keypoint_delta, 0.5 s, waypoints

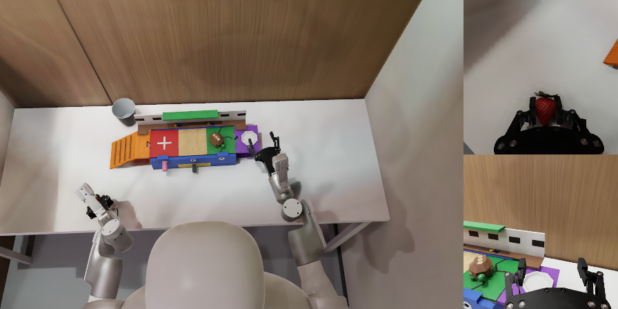R 113 1074 567, -33 -8 94, 94 -4 33, 70. L -454 1202 392, -54 58 60, 75 1 67, 24. Camera 1228, 1 90 43, 100 -1 0

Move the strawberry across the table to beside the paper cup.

L462488690531499514529499532
